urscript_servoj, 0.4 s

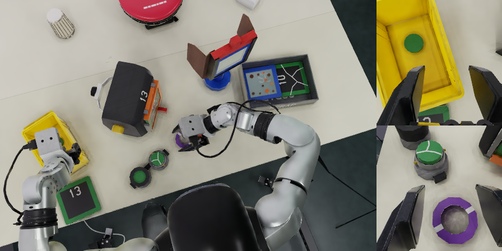R joints -66 -53 81 7 51 0 41, 256 -4 61, -5 82 -57, 100 5 -2, 51. L joints -33 80 -18 0 -103 59 27, 306 283 109, 56 0 -83, 3 -100 2, 47. Camera 81 20 955, 23 -7 -97, -28 -96 0
servoj([-1.1444, -0.9300, 1.4165, 0.1170, 0.8833, 0.0069, 0.7086]) # right
rq_move(96) # right
servoj([-0.5752, 1.3958, -0.3128, 0.0036, -1.7946, 1.0238, 0.4729]) # left
rq_move(110) # left

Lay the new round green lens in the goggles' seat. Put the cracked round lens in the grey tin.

servoj([-1.2685, -0.8484, 1.3669, -0.1346, 0.9753, 0.4454, 0.4938]) # right
rq_move(98) # right
servoj([-0.6201, 1.3332, -0.2992, 0.1400, -1.8355, 1.0387, 0.6032]) # left
rq_move(114) # left
